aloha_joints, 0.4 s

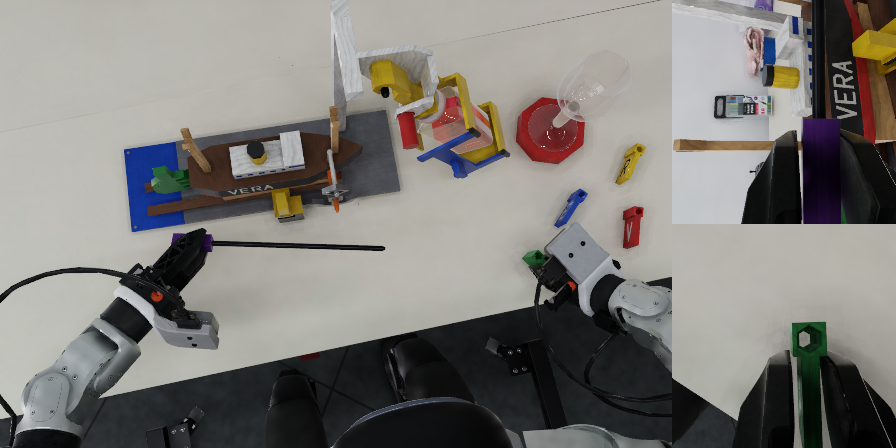R joints 41 -85 -14 -25 64 18 14, 192 -243 44, 50 34 -79, 52 -85 -4, 12. L joints -9 88 -23 -4 10 -37 8, 286 168 150, 65 -71 -29, -37 4 -93, 15. Camera 142 39 844, 19 -4 -98, -19 -98 0
[-0.160, 1.528, -0.407, -0.064, 0.175, -0.653, 0.135, 0.18, 0.712, -1.489, -0.243, -0.442, 1.110, 0.319, 0.252, 0.14]

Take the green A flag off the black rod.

[-0.160, 1.528, -0.407, -0.064, 0.175, -0.653, 0.135, 0.00, 0.719, -1.536, -0.271, -0.400, 1.138, 0.385, 0.233, 0.00]
